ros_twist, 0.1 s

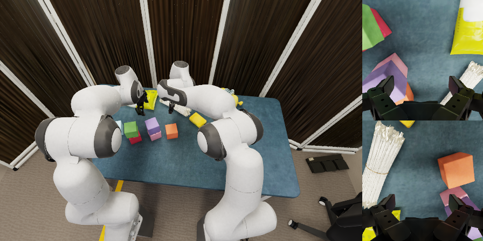R 610 72 163, -6 16 -98, -100 3 6, 85. L 576 225 177, 8 -16 -98, 100 -3 9, 85. Camera -86 -36 1099, 54 4 -84, 8 -100 1

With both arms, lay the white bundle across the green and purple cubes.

right_twist: {linear: {x: 0.108, y: -0.093, z: -0.017}, angular: {x: -0.15, y: -0.05, z: -0.51}}
right_gripper: {position: 0.085}
left_twist: {linear: {x: 0.119, y: -0.066, z: -0.011}, angular: {x: 0.00, y: -0.04, z: -0.28}}
left_gripper: {position: 0.085}
